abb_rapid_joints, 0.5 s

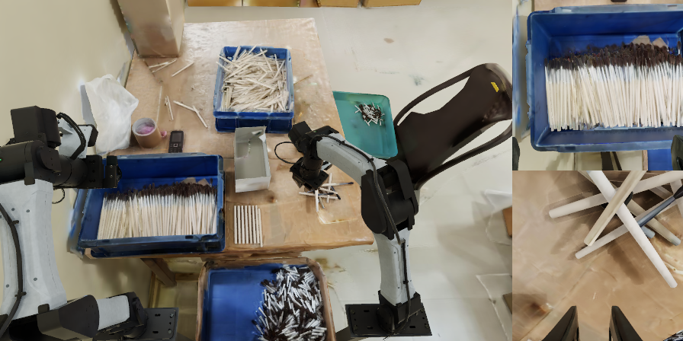R joints 25 126 102 -64 -1 68, 387 -145 84, 1 2 -100, -68 -73 -2, 22. L joints 13 76 98 -84 6 11, 270 376 355, 48 0 -88, 2 -100 1, 98. Camera -112 26 950, 55 -2 -84, -2 -100 1
T_ROB_R: MoveAbsJ [25.0,126.4,101.6,-64.2,-1.1,67.8], vmax, fine, tool0;
T_ROB_R: g_MoveTo 22.0;
T_ROB_L: MoveAbsJ [13.2,76.2,98.5,-84.4,6.2,10.6], vmax, fine, tool0;
T_ROB_L: g_MoveTo 98.2;

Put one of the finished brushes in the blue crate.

T_ROB_R: MoveAbsJ [10.1,130.1,109.5,-69.8,-6.3,88.4], vmax, fine, tool0;
T_ROB_R: g_MoveTo 22.3;
